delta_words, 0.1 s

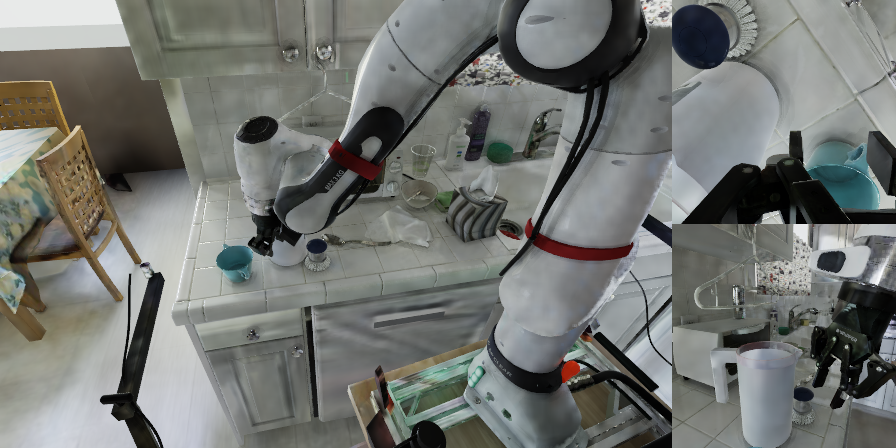R -146 566 616, -6 97 25, -44 20 -87, 41. Camera 925, 0 63 78, 100 0 0

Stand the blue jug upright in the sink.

R left 51 down 14 away 3 tipaway 1 ccw 4 open 1
